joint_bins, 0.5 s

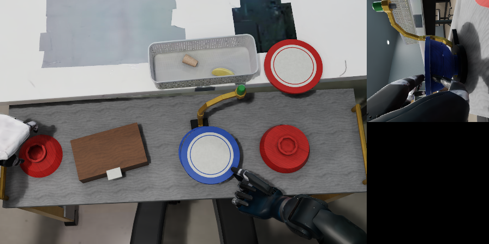R joints -18 -38 52 -5 127 7 -39, 362 -101 -45, 70 71 4, 1 6 -100, 12, tips -3 98 166, -4 137 176, -13 98 123, -34 102 116, -48 104 110. L joints -22 57 -29 13 41 -17 -10, 424 370 -7, -6 3 -100, 86 -50 -7, 66, tips 1 106 135, 1 197 134, 10 127 91, 27 127 89, 49 130 87. Camera 172 20 1004, 28 -1 -96, -4 -100 0

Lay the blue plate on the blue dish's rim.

130 118 137 122 130 121 136 86 128 124 129 128 133 129 128 128 128 128 128 128 128 128 128 128 128 128 128 128 128 128 231 128 128 128 128 128 128 128 128 128 128 128 128 128 128 128
